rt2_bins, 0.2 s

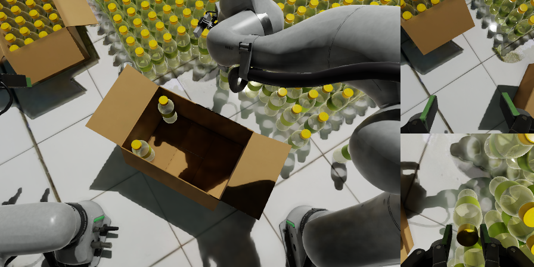R 529 -111 163, -1 1 -100, 89 -45 -2, 46. L 343 445 370, 44 -2 -90, 3 -100 4, 90. Camera 57 -47 925, 28 3 -96, 2 -100 -3

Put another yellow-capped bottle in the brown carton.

0 128 128 128 128 128 128 126 128 128 128 128 128 128 2
